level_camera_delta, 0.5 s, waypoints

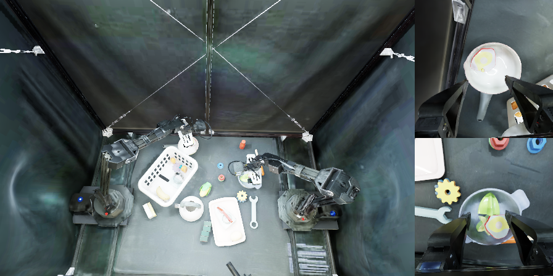R 221 1171 377, -22 97 -4, -11 2 99, 56. L -96 1170 583, 13 98 12, 33 7 -94, 60. Camera 1248, 1 89 45, 100 -1 0

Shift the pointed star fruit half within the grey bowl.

R503538498492500503499 L500500500500500499501
